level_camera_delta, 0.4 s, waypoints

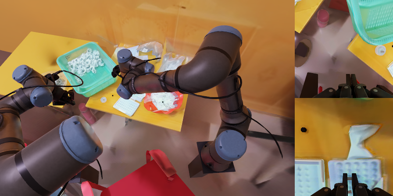R -117 940 622, 0 100 0, 51 0 86, 11. L -418 839 477, 28 95 12, 87 -30 38, 4. Camera 964, -1 86 52, 100 1 0

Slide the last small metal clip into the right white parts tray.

R500500500500500500512 L500500500500500500501
